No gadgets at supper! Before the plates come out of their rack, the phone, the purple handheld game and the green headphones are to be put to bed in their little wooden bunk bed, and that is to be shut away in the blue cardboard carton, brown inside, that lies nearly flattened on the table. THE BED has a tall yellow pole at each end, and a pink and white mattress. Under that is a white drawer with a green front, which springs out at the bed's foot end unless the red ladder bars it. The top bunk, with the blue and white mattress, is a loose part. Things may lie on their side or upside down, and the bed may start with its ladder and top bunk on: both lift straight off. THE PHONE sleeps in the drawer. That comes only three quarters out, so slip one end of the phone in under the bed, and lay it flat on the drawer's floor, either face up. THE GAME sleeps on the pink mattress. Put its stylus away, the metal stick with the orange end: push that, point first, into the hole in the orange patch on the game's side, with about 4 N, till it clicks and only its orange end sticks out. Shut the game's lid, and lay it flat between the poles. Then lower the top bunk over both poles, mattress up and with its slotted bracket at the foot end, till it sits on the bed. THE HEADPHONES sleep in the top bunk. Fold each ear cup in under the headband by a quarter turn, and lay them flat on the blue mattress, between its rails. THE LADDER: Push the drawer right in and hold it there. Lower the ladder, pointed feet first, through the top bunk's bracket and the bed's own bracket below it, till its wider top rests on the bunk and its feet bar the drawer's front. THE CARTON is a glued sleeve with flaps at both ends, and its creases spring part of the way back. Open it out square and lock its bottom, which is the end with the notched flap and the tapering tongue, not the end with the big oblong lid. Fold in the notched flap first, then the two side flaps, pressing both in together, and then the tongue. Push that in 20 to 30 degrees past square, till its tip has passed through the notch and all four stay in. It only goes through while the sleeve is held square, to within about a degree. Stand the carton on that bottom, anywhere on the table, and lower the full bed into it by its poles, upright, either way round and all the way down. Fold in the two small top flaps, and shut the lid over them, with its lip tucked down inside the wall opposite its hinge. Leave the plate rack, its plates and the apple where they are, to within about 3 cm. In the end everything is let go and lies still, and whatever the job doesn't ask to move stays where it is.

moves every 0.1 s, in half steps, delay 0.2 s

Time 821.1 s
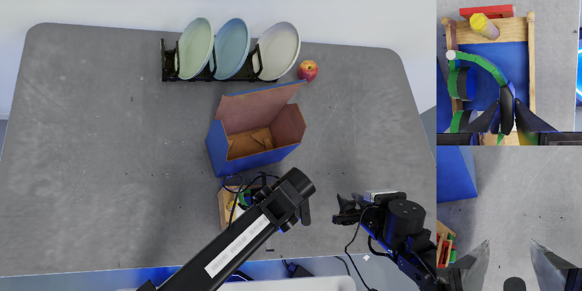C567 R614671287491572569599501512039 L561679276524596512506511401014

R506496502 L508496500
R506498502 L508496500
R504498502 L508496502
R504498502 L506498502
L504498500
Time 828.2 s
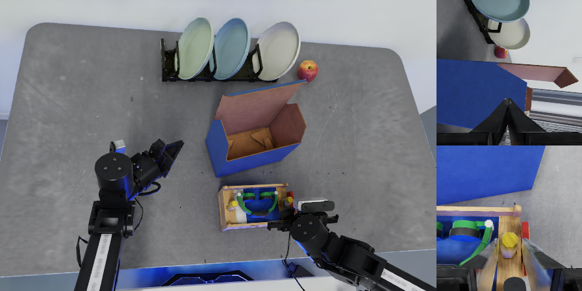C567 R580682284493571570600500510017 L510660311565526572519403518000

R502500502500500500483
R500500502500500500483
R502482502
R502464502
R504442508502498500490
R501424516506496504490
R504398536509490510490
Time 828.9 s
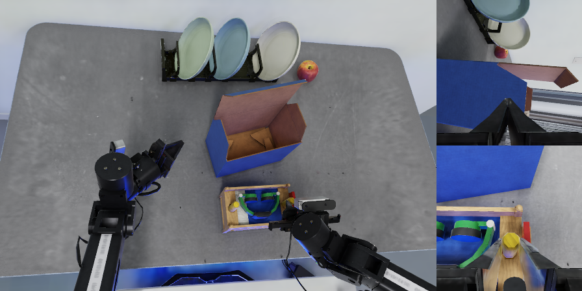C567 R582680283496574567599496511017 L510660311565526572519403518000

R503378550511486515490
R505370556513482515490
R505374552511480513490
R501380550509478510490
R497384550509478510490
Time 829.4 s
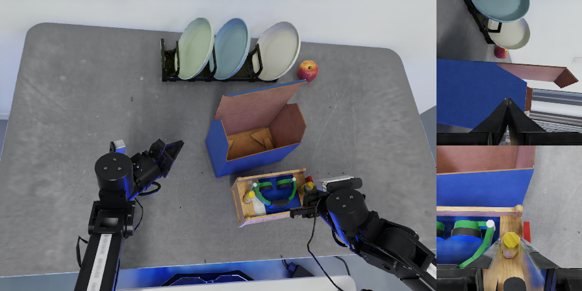C567 R587659292488575566598497521017 L510660311565526572519403518000

R485394549509484510490
R477400549509490512490
R474420539509494512490
R475438527509496514490
R479456515509496512490
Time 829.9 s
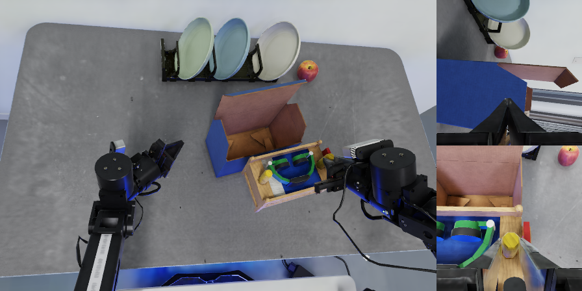C567 R588640302484575564595495529017 L510660311565526572519403518000

R481466511509498514490
R484466509509498514490
R481464511511498515490
R481464511511498515490
R481464513513498515490
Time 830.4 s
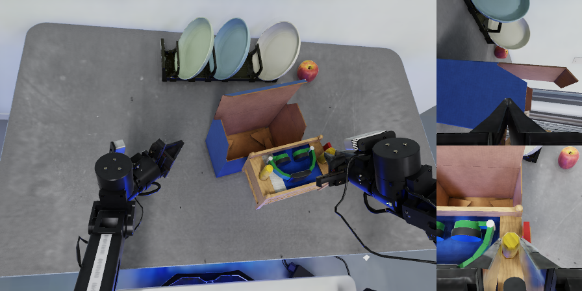C567 R588639302484576563595495530017 L510660311565526572519403518000

R481470511511498515490
R488478507507500510490
R494488502504500506490
R498494500
hold
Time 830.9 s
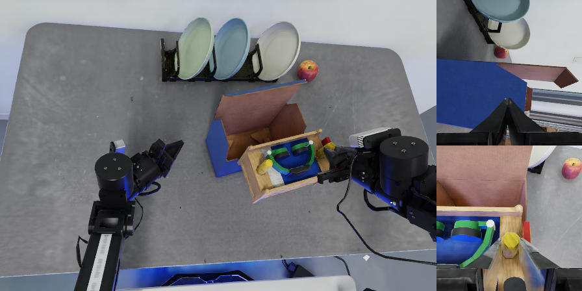C567 R585636304479572567595500531017 L510660311565526572519403518000

hold
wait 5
R495500520
R490498538
R485500557
R483500565
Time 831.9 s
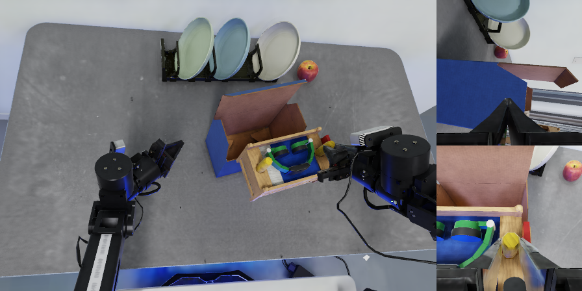C567 R583635308478571567595501530017 L510660311565526572519403518000

R481500567
R481500567
R481502565
R483504563
R485508551
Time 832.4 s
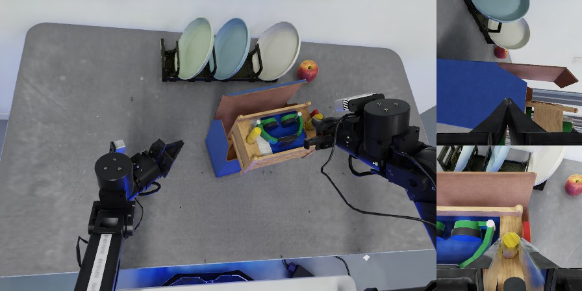C567 R579635323478570568595501530017 L510660311565526572519403518000

R488512543496496496490
R492514530496496496490
R495518520
R500526508
R500534504
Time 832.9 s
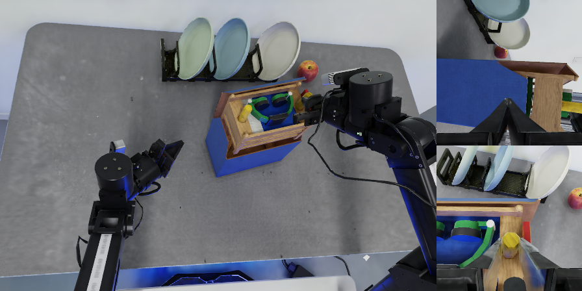C567 R575637334478571567595500530017 L510660311565526572519403518000

R502536502
R502528502
R500524504
R500526504
R498542502
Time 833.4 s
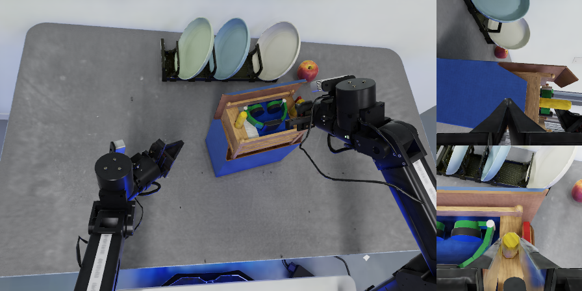C567 R575646334479572566595500531017 L510660311565526572519403518000

R498556502
R496564502
R494566504
R492562504
R492560504
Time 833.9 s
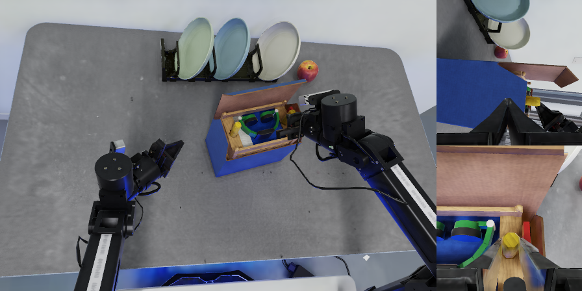C567 R575661333479573565595500531017 L510660311565526572519403518000

R494550504
R496542504
R496526504506500502490
R498518502506500502490
R500514500506502502490
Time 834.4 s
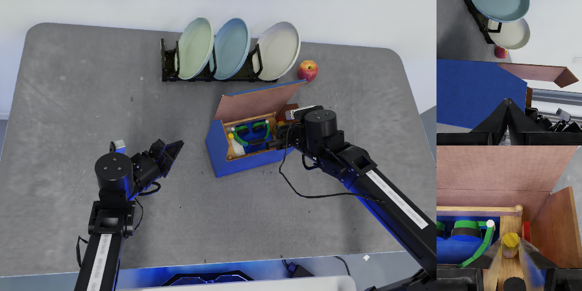C567 R574675333478572566595500531017 L510660311565526572519403518000

R502514500506502502490
R502516498506502502490
R502516498
R502508500504500500514
R502508498500500498509
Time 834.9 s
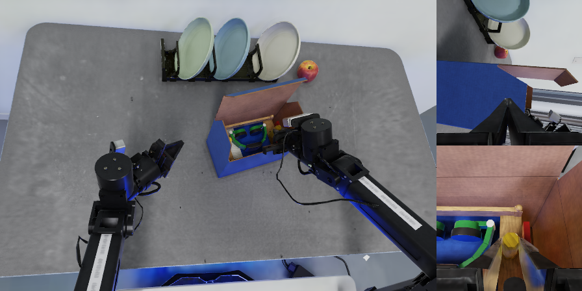C567 R574678333477568570595501531018 L510660311565526572519403518000

R504510496496500496505
R515540485489500487500
R519554481483500485500
R519552481483500485500
R515540485487500487500
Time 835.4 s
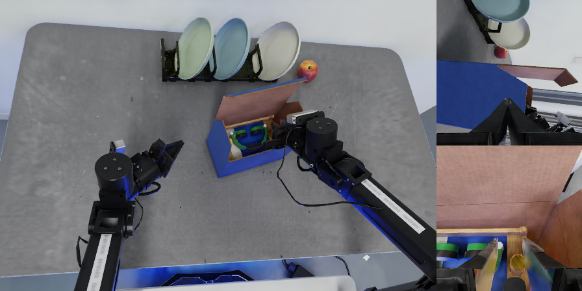C567 R572674334473563573595504531025 L510660311565526572519403518000

R513534487491500490500
R513532487490500491500
R509526490490500493500
R500502500
hold
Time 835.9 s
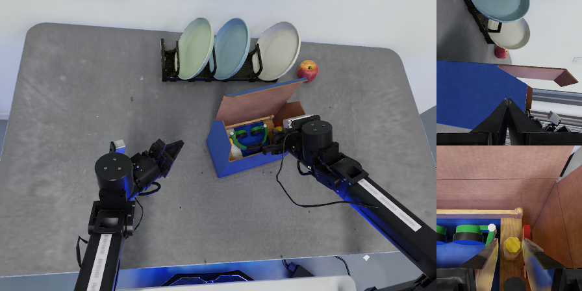C567 R574678333477567570595500531025 L510660311565526572519403518000

hold
hold
R500474500
R500446498
R500412502
R498388504506500502500
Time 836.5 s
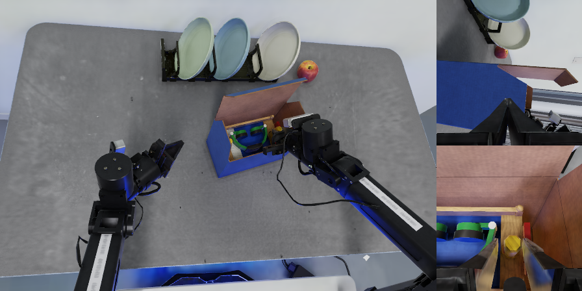C567 R574676332478570568595500531025 L510660311565526572519403518000

R500390502506500502500
R504402500506498502500
R526428509512486507482
R547442520521476511482
R570456536531464516485
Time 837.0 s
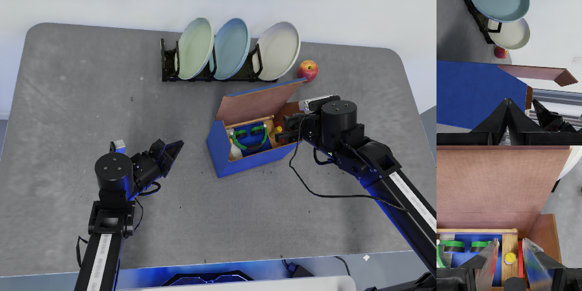C567 R576656333474568569594502534015 L510660311565526572519403518000

R574460540541454518494
R564474535541454518500
R551486529539456516500
R523510517533464512500 L528500509500498500500
R505534510528474507500 L553502517
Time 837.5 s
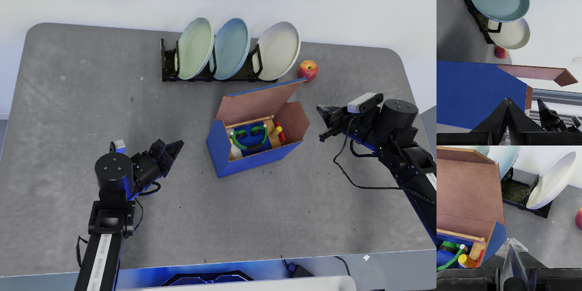C567 R595655340446549569581506559000 L510660311565526572519403518000

R484538503522482505500 L583500526500496498500
R478528503520486505500 L596498533500492498500
R460498496518492503500 L589496531502492498500
R442480489514494501500 L569498528500494498500
R433470487512498501500 L557504527
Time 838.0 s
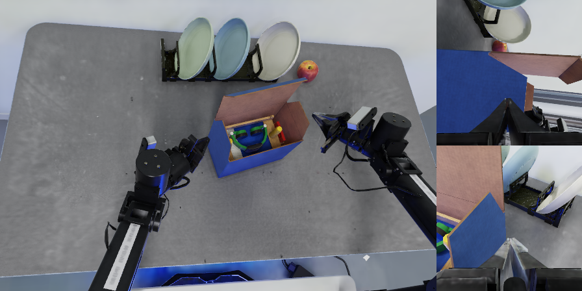C567 R594668340435540565572503569000 L530661316564526572519404518000

R437472487510502501500 L559508525
R443490487508502500500 L555520523
R439500485508498502500 L551532521
R449508485506496504500 L539534514
R461512488506496504500 L528530509
